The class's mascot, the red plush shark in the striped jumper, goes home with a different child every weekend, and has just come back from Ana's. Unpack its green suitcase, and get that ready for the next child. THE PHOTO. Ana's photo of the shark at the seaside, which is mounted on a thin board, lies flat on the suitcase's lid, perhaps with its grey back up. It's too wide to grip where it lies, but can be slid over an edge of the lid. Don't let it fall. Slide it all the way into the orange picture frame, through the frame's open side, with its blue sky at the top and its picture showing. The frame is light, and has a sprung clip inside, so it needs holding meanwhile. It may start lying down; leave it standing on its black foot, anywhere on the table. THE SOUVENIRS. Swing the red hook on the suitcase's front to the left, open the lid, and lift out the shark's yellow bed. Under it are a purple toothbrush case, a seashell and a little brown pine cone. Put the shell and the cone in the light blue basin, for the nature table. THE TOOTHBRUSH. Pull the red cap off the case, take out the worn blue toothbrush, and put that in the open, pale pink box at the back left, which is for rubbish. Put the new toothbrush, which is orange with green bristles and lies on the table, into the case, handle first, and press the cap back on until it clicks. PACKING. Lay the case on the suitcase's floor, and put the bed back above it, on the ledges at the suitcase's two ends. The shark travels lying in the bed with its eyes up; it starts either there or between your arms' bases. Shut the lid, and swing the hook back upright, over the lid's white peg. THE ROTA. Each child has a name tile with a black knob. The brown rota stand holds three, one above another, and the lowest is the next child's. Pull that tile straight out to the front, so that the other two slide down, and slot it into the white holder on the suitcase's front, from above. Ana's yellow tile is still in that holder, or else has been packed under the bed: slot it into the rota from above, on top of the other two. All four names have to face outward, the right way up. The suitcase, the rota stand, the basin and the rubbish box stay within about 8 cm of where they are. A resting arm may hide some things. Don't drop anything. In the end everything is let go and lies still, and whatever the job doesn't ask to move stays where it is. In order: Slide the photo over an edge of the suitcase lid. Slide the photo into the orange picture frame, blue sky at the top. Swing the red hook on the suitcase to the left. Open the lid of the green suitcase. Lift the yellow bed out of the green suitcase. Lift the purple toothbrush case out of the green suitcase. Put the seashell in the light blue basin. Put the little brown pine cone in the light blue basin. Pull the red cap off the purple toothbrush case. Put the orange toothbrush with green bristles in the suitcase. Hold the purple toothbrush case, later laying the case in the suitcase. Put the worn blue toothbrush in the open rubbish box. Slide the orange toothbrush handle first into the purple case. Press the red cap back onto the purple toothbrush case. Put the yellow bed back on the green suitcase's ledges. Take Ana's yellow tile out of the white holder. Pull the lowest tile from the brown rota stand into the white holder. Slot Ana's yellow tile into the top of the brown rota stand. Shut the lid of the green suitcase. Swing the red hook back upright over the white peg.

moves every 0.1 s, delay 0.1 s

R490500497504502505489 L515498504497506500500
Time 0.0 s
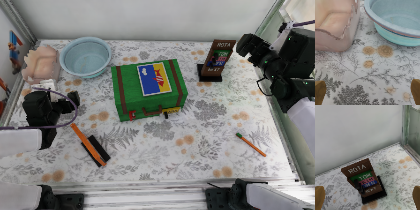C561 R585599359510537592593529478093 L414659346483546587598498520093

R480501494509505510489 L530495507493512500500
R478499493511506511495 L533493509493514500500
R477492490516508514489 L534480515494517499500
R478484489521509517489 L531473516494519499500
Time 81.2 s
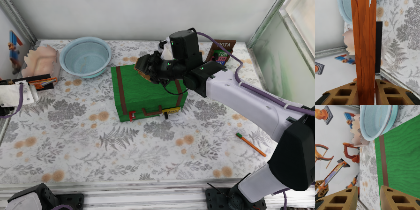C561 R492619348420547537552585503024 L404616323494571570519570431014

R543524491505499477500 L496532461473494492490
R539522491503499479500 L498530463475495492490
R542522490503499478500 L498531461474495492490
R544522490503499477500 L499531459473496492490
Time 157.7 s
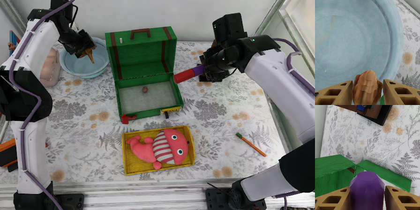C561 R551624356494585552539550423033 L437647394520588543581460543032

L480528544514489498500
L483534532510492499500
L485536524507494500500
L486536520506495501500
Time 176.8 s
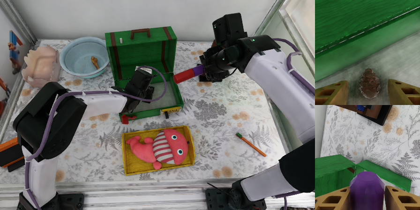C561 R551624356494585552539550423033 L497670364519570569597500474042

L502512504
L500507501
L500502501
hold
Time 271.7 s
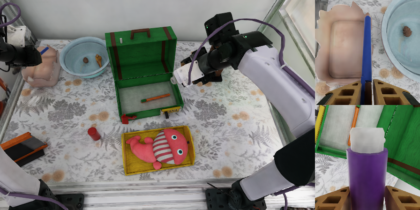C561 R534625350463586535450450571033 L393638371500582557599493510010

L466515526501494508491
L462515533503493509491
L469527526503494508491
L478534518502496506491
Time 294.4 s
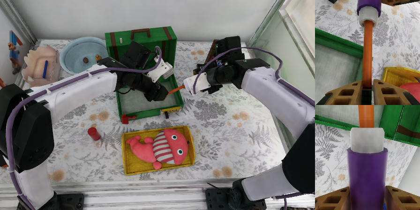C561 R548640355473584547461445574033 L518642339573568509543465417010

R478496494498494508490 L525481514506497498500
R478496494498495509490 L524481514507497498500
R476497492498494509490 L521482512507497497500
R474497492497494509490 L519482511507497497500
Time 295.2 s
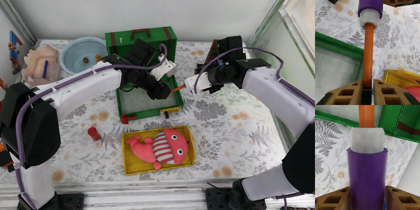C561 R549640356474583548461445574033 L520642341571570509544465417010

R474497492497494509490 L519483510507497496500
R474497492497494509490 L510475506510499493490
R474497492497494509490 L502468502513501490490
R474497492497494509490 L494469497512501490490
R475497492497494509490 L486469492511501491490
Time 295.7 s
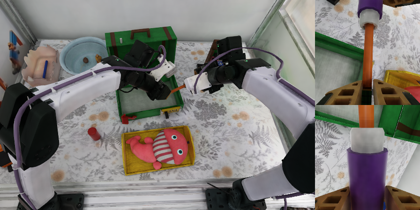C561 R548640356473583548460445573033 L519642340572568510544466417010

R482497494498496508490 L483470491510502493490
R491498496498499506490 L482472491510502493490
R498498499498501504490 L480476491509502494491
R504499501499503502490 L479480490508503495491
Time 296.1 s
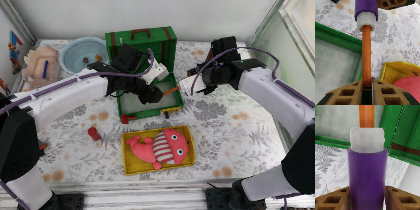C561 R541639353463582544459443571033 L512640336574566512544467416010

R509500503500504499490 L486481490507504496491
R513501506501505496490 L487481490507504497491
R517501507502506494490 L486483489506504498491
R517501507502505494490 L484484487504504498491
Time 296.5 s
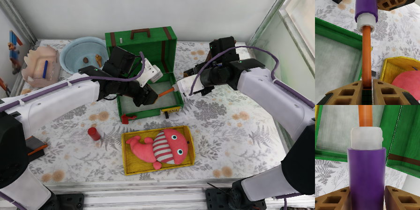C561 R537639351457581540460443572033 L509640335575564514543468415010

R517501508503505493490 L484487488502503500491
R519502509503506492490 L484490488500501501491
R520502510503506492490 L483493488499501503491
R520502510504506491490 L482495487498500503491
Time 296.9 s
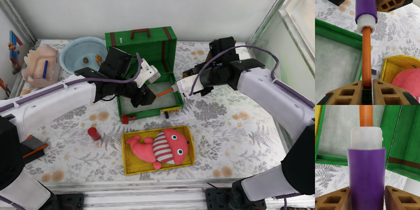C561 R536639350454580539461443572032 L507639334576563515542470414010

R521502510504506491490 L480497487497499504491
R521502511504506491490 L480498487497499504491
R523502511504507491490 L482498488497499504491
R524502512504507490490 L483498489497499504491
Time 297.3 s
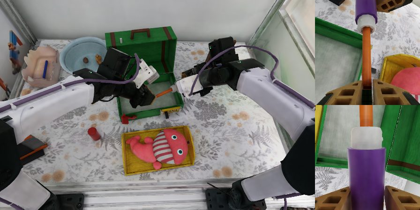C561 R535639350453580538461443572032 L507639334576562516542470414010

R524502512504507490490 L483498489497499505491
R524502512504507490490 L483498489497499505491
R524502512504507490490 L484498489497499505491
R515501508504504492490 L489497492498500503491
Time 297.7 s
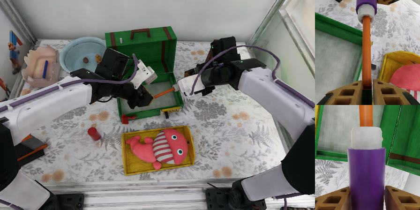C561 R540639352458581541463444574032 L504639332575564515543469415010

R501500503503499495490 L497497496
R496499501503498497490
R494498500502497499490 L500502502
R494498500502497500490 L500501503
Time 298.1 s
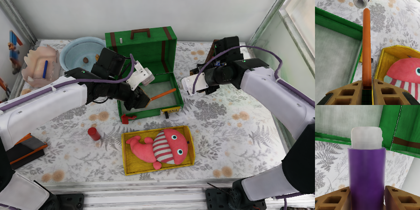C561 R544640354465583544463444574032 L502638330574566513543468416010

R495498499 L501500503
R497499499 L501500503
R497499499 L501500503
R498500498 L501500503
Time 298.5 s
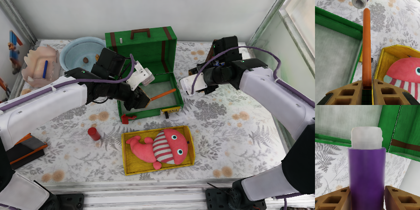C561 R543639354465582545462443573032 L502638330574566513543468416010

R499500498 L501500503
R499500498 L501500503
R499500498 L501500503
R499500498 L501500503
R499500498 L501500503
L501500503
L501500503
R499501498 L501500503
R499501498 L501500503
R499502498 L501500503
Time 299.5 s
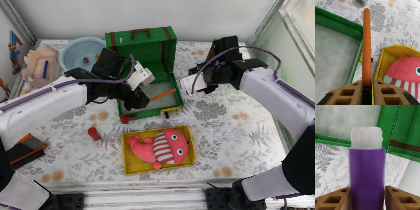C561 R542639354464582545461443572032 L502638330574566513543468416010

R500502499 L501500502
L501500502
hold
hold
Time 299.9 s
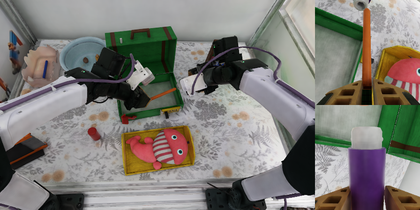C561 R542639354464582545461443573032 L502638331574566514543469415010

hold
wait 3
R500502499497498501490 L503501503500499500491
R500504498496496502490 L505501505
R500505497495495503490 L506502507499498501491
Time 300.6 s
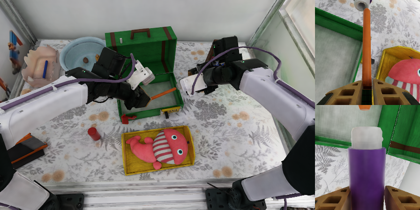C561 R542639353463581544461443572032 L502638331574566514544469415010

R501505497494495503490 L505501506
R502506498493496504490 L504501504500498501491
R501504499494497504490 L501500498500499500491
R499502501496498504490 L500499494500501500491
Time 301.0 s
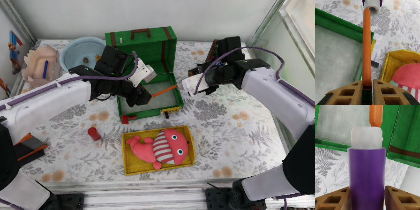C561 R542639353458580542461442571032 L503639334573566516545470416010

R499502503496498503490 L500498492
R499503503497498502490 L499498492
R499503503497499501490 L499498492
R499503503497499501490 L499498492
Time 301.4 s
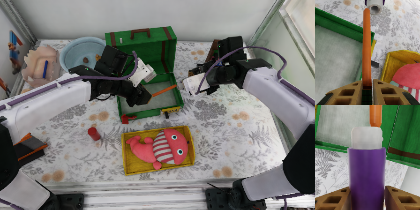C561 R542638352455579541462441571032 L503639334573566516546470416010

R499503503497499501490 L500498492
R499503503497499501490 L499498492
R499504502497499500490 L499498492
R500504500497500500490 L499498492
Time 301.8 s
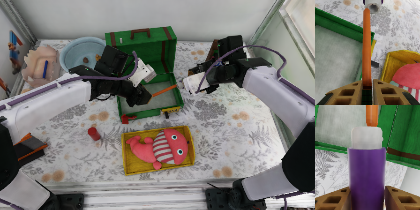C561 R541638353454579541462441571032 L503639334573566516546470416010

R501504498 L499498493
R502502499 L499498495
R502501500 L499499498
R502501501 L499501498
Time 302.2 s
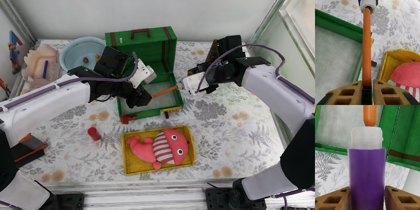C561 R541639353454580539461443572032 L503638333574566516545470416010

L499502499
hold
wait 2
L502502500498500501509
L504504500497499503500
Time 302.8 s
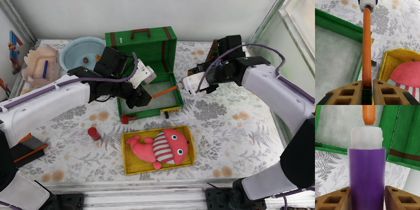C561 R541639353454580539461443573032 L503638332573566515545470416010

L507504503497499503500
L511502506497499502500
L514501512
L514505514498498502500
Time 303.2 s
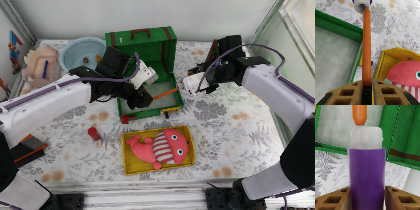C561 R541639353454580539462443573032 L505638331573567513544469416010

L515508514498498502500
R497499499 L515508514499497502500
R495499498 L514507513499497502500
R494498498 L514505514501498501500
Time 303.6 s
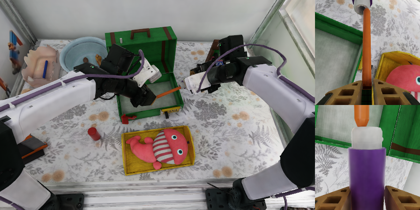C561 R544640354457581540462444574032 L507638332573568512544468417010

R493498497500497502490 L515503515502499500500
R492497497500497503490 L517502516503500499500
R492497497500497503490 L519501516504500498500
R491497497500497503490 L518501516504500497500
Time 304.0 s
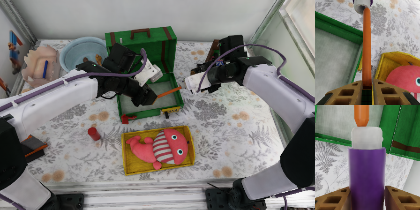C561 R544640354458581540462444574032 L508638333572569511545467417010

R491497497500497503490 L517500516505500497500
R491497497500497503490 L517499516505500497500
R491497497500497503490 L517498516505500497500
R491497497500497503490 L517498516505500497500
R491497497499497503490 L517498516505500497500
R491497497500497503490 L517498516505500497500
R491497497499497503490 L517498517505500497500
R491498496499497503490 L517498516505500497500
R491498496499497503490 L517498516505500497500
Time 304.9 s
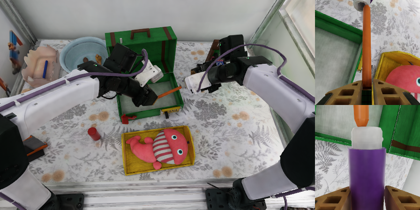C561 R545640355459581541462444574032 L508639333571569511545466417010

R491499495499497503490 L516498516505500497500
R491499495499497503490 L516498516505500497500
R501499499499500503490 L516498516505500497500
R509499501499502503490 L516498516505500497500
R511499502499502503490 L515497515505500497500
R513499502499503503490 L512496513505499497500
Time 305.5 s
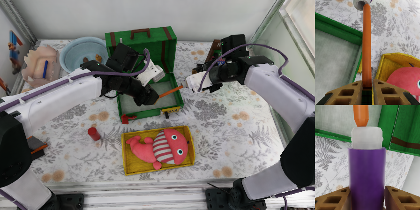C561 R546640355459581542464444574032 L510639333572569510544466417010

R514499502499503503490 L508496511505499497500
R513499502499503502490 L504496509504499498500
R512500502499503501490 L501496507503498498500
R513501501499503500490 L500498505
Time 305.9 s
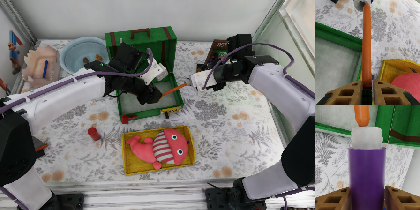C561 R550639356458580543467443575032 L512639336573567512543469415010

R514502501499504500490 L498499503
R515503501499504500490 L497501501
R517503501499504499490 L497502499
R515503501499504499490 L497503497
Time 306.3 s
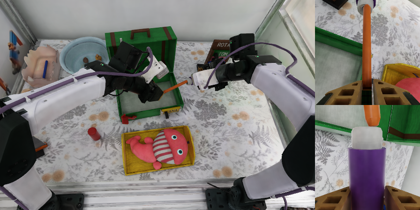C561 R551638357458580543469442575032 L513637337574565515543470415010

R513504501499504498490 L497504496498500502500
R513504501499504498490 L496504496497500502500
R513504501499504498490 L496504496497500502500
R513504501499504498490 L497504496497501502500
R513504501499504498490 L497504495497501502500
R512504500499503497490 L497504495498501502500
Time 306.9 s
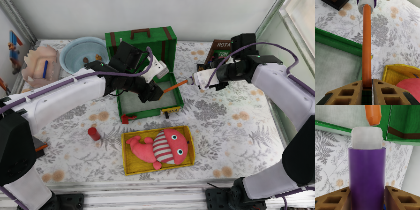C561 R552638357457579543470442576032 L513637337574565515544470415010

R509504500499503497490 L498503496
R506504499499502498490 L499502497
R505503499
R505504499
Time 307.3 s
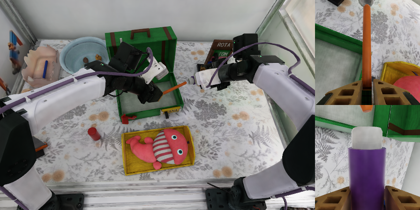C561 R553638357458579544471442576032 L513638336573566514544469416010

R504504499
R502503499
R501503499
R501502499
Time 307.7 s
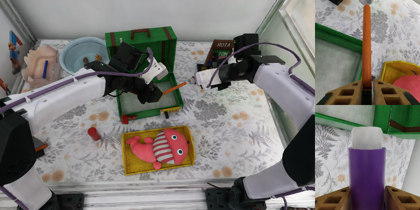C561 R554639357459580544471443577032 L512638336573567513544469416010

R500502499
R500502499
R500502499
R499502499
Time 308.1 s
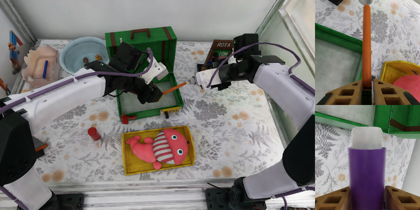C561 R554639357460580544471443577032 L512638336573567513544469416010

hold
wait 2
R497500499 L499500499498498502500
R494500499500498500490 L498501497496495505500
R492500498 L499499496496495505500
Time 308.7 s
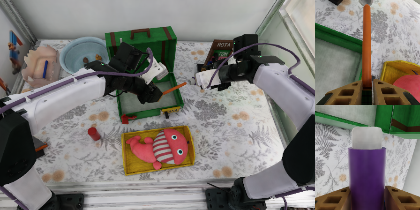C561 R554639357460580544471443577032 L512638336573567513544469416010

R490499499500497500490 L501498496497495504500
R490499499 L501498496497496503500
R491499499 L501499498498497502500
R492499499 L501498501499497501500
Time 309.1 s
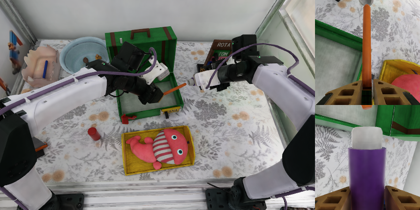C561 R553639357459580543470444577032 L513638335571570514546469417010

R494499499 L500499502
R494499500 L500499501
R495499500
R496499500
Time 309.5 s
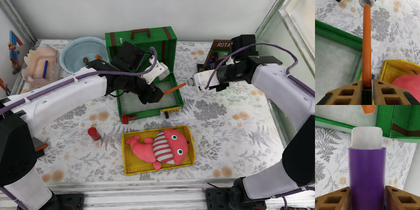C561 R552639356459580543470444577032 L513638335570570514547470417010

R496499500
R496499500
R496499500
R498499500
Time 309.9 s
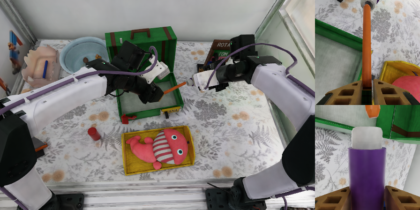C561 R552639356459581543469444577032 L513638336570570515548469418010

hold
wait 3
L501501498500502500500
L502503496500504500500
L502502497500503500500
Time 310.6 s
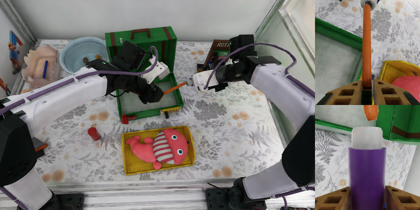C561 R551639356459581542469444577032 L513638336569570515549469419010

L501501499500501500500
hold
hold
hold
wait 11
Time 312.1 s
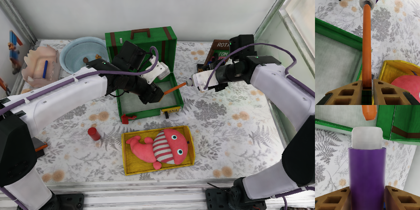C561 R551639356459581542469444577032 L513638335569571515549469418010

hold
R494499499501498500490
R488499498501496500490
R482499496501495500490
R479499495501494500490
R478499494501493500490
R478499494501493500490
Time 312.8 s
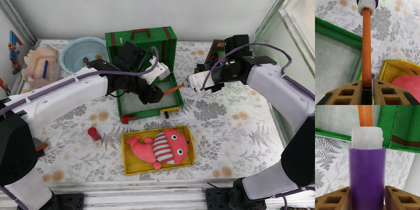C561 R547639355457581541465444575032 L513638335569571514549469418010

R485499496501495500490
R481498494501494501490 L502498500
R477498493500493502490 L503498500
R475498492500492502490 L503497501
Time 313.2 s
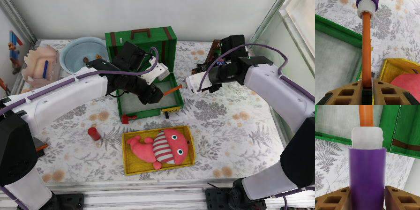C561 R545640354459582540463444574032 L512639335568572514549469419010

R475497492500492503490 L504497501
R474497491500491504490 L505496501502501497500
R472496490500491505490 L506495502502501497500
R470496490500490505490 L506495502503501496500
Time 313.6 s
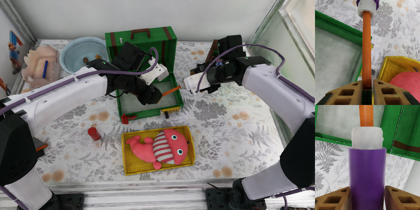C561 R544640354460582540461445574032 L511640335567573513550468419010

R468496489500489505490 L507494502503501496500
R467496488499489506490 L508494503503501496500
R468496489499489506490 L508493503503501496500
R469495489499490507490 L509492504504501495500
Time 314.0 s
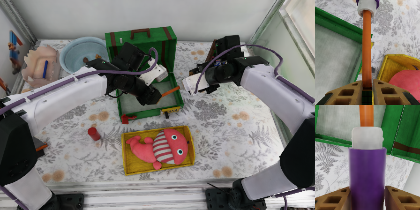C561 R543640354461583540460445573032 L510640334566574512550468420010

R470495489499490507490 L510492504504501495500
R471495489499490507490 L510491505505501495500
R471495489499490507490 L510491505505501495500
R471495489499490507490 L510491505505501495500
R471495489499490507490 L510491505505501495500
R471495489499490507490 L510491505505501495500
R471495489499490507490 L511493505506504492500
R471495489499490507490 L511495506506507490500
R471495489499490507490 L511495506507508489500
R471495490499490508490 L511495506507508489500
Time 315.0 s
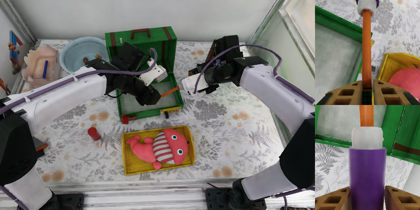C561 R543640354461583540459445573032 L510641334567573511549468419010

R472495490499490508490 L511494507507506491500
R473495490499491508490 L510493507506504493500
R477496491499492507490 L507493505504503494500
R484496494499494506490 L506494503503502495500
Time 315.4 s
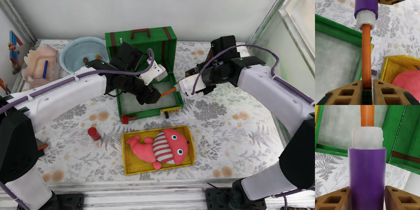C561 R538640352457582537457445571032 L511640336571570511544469416010

R498498500500499503490 L503497501502501497500
R502498501 L502498501
R501499501 L501499501
hold
